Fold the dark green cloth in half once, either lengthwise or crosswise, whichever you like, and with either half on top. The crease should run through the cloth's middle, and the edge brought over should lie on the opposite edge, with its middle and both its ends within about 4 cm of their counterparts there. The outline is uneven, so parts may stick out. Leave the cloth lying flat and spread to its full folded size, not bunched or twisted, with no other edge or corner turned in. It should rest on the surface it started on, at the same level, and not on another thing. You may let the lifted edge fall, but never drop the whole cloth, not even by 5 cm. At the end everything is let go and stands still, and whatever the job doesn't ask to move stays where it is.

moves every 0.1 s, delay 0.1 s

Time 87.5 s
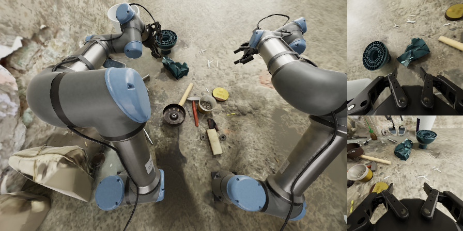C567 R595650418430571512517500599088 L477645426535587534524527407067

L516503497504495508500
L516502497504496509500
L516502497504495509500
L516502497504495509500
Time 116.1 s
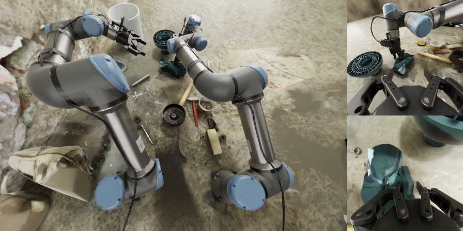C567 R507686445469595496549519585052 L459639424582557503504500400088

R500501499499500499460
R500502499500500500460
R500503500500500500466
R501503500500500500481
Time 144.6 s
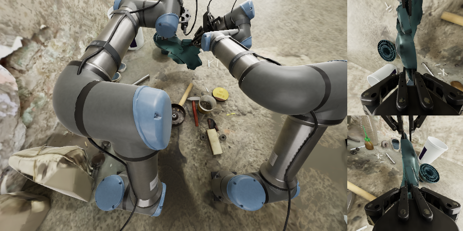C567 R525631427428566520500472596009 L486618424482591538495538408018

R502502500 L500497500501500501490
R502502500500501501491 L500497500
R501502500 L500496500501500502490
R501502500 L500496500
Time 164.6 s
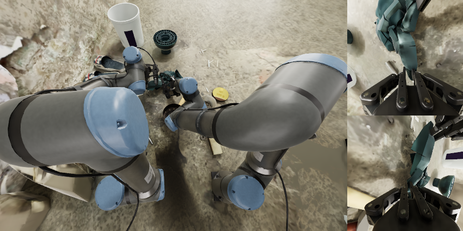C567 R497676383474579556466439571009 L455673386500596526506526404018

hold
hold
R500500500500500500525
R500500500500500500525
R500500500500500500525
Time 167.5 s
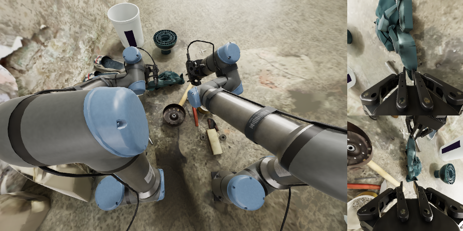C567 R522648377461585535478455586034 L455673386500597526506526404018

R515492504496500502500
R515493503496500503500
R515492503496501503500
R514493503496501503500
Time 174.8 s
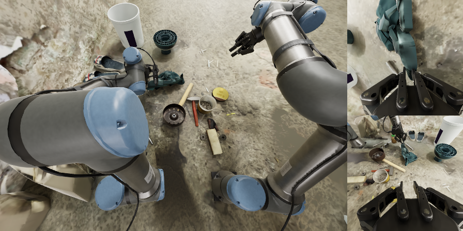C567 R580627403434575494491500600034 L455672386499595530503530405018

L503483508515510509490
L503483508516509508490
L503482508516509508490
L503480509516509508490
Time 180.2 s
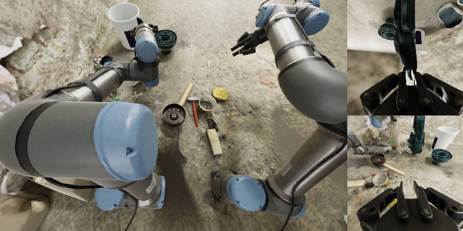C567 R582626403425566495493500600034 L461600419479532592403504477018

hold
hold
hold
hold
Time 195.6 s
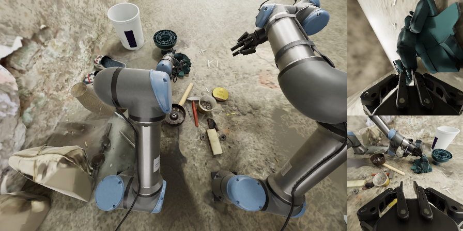C567 R582626403425566495493500600034 L496662440513548587455581462018

L495509498498499497490
L495510498497498495490
L494509499497498496490
L495509499497498497490
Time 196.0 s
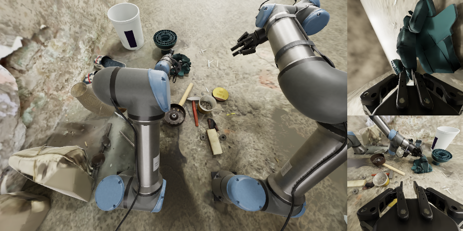C567 R582626403425566495493500600034 L494664439514549586461583459018

L495509499498499497490
L497508499499499498490
L497507499499499497490
L497506499
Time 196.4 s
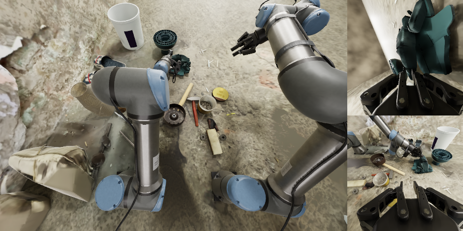C567 R582626403425566495493500600034 L493666439514550585465583457018

L497506499498499497490
L497506499498499498490
L497506499498499498490
L497505499499499498490
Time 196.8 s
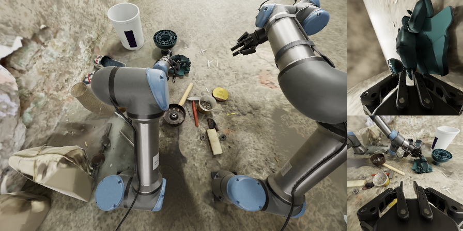C567 R582626403425566495493500600034 L492667439515551585468583455018

L497505499
L498506498499499498490
L498505498
L498505499498499498490
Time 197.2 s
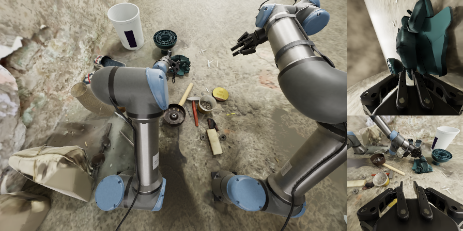C567 R582626403425566495493500600034 L492668439515551585470584455018

L497505499
L497505499498499498490
L498504499
L498504499499499498490
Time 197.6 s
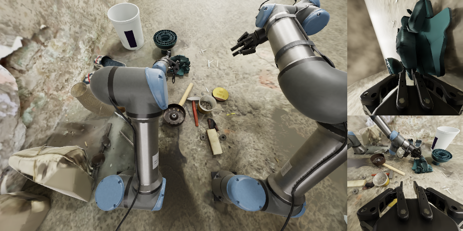C567 R582626403425566495493500600034 L491669439515552584472584453018

L498505499
L498505499
L498504499
L499503499
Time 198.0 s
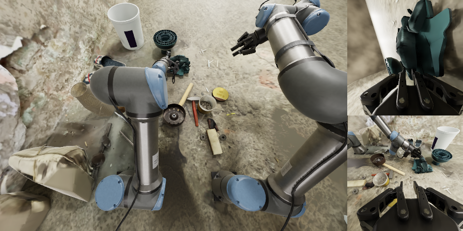C567 R582626403425566495493500600034 L491670439516552584473584452018

L499502499
L499502500
L499502500
L499502500
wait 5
L500501498498497499490
L501501497497495498490
L501501497496494497490
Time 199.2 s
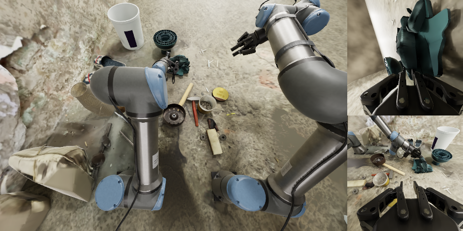C567 R582626403425566495493500600034 L490671438514554583475583451018

L502499497497495498490
L502499498498496498490
L502497498498496499490
L502497499499497499490
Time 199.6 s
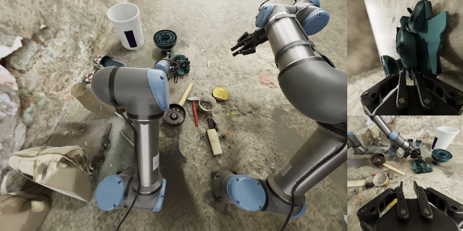C567 R582626403425566495493500600034 L490672437510557582481582446018

L502497498498497499490
L502498499499497498490
L502498498498496498490
L502498498498495498490
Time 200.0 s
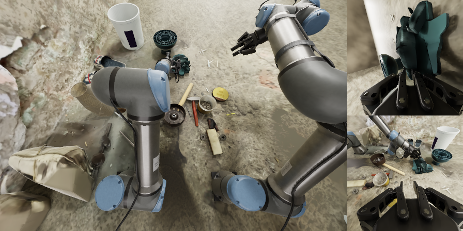C567 R582626403425566495493500600034 L490672437508559581484581443018

L502498498497495499490
L502498498498496498490
L502498498498496499490
L502498499
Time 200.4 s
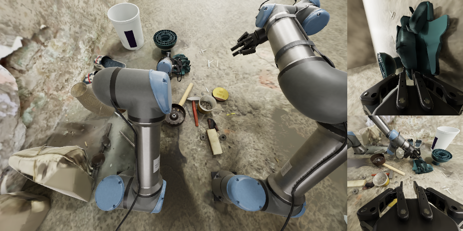C567 R582626403425566495493500600034 L490673436504561579489579440018

L502497499
L501497500
L501497500
L501497500
L501498500
hold
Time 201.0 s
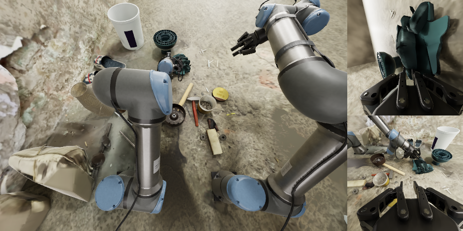C567 R582626403425566495493500600034 L491672436503562579491578439018

hold
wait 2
L500499500500500500522
L500499500500500500522
L500500500500500500522
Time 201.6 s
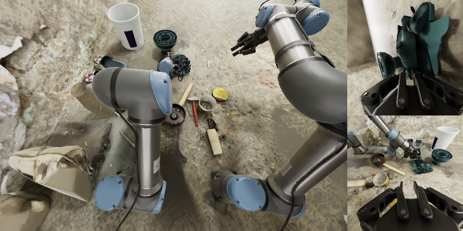C567 R582626403425566495493500600034 L491672436503562579490578439018

L500501500500500500512
hold
hold
hold
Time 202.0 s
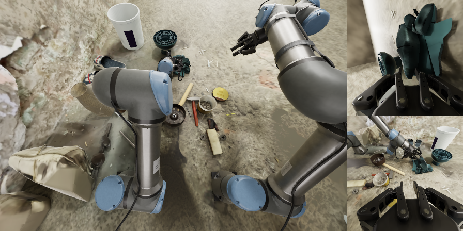C567 R582626403425566495493500600034 L491672436503562579490579439040

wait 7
L500499494498500500500
L499498488495500500500
L499497483493500500500
L500496489496501500500
L499494490496500500500
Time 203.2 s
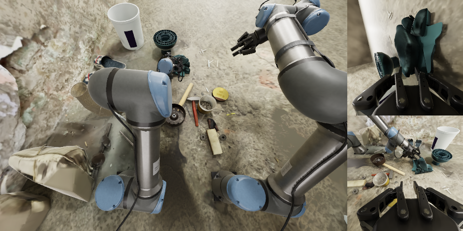C567 R582626403425566495493500600034 L491672431503566575490575434040

L498492489496500500500
L497490485494500500500
L498493490497500500500
L495481488492501501500
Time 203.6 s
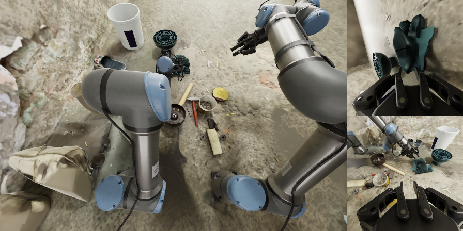C567 R582626403425566495493500600034 L491671427504570571490571430040

L492469485487502501500
L489455481483503501500
L488453483485502500500
L489463489487498495500
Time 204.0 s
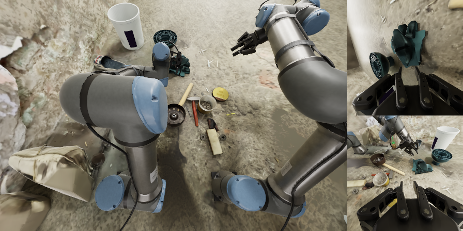C567 R582626403425566495493500600034 L488661421505581558488558420040

L490474494489493489500
L490481499490490485500
L489480499491490485500
L489479500491490485500
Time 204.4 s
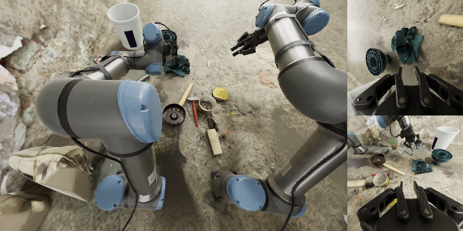C567 R582626403425566495493500600034 L485653419511587547499548412040

L489480499490490485500
L489479499490490485500
L489479499490490485500
L489479500491490485500
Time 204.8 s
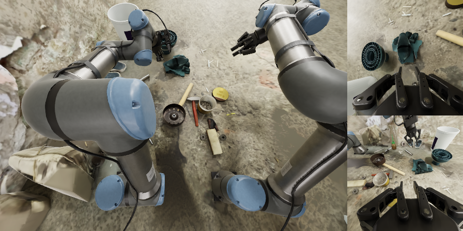C567 R582626403425566495493500600034 L481646418524590537520533408040

L489479500490490485500
L488479499490490485500
L489479499490490485500
L488480499490490486500
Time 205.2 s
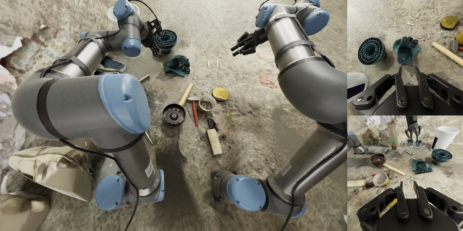C567 R582626403425566495493500600034 L477639418537588529537515408040

L489479499490490486500
L492487500494493491500
L496494500498497496500
hold
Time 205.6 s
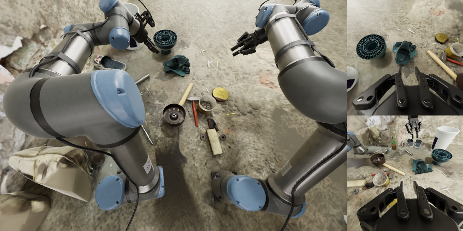C567 R582626403425566495493500600034 L474633417547585525547500412040

hold
hold
hold
hold
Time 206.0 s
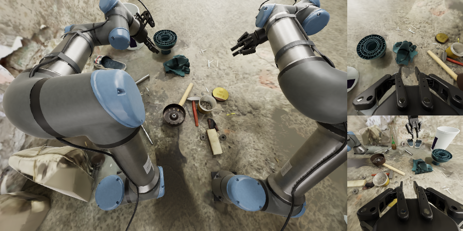C567 R582626403425566495493500600034 L474634417547585525547500412040

hold
hold
hold
hold
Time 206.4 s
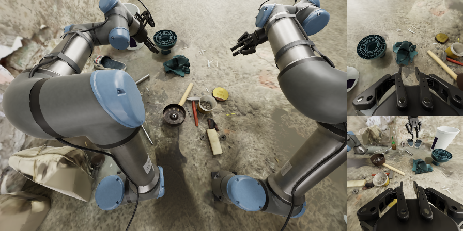C567 R582626403425566495493500600034 L474633417547585525547500412040

hold
hold
hold
hold
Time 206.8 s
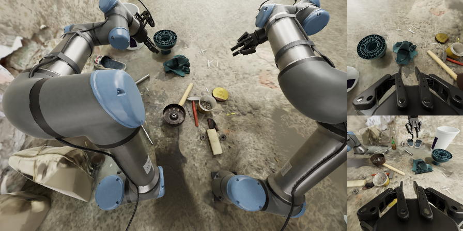C567 R582626403425566495493500600034 L474633417547585525547500412040

done
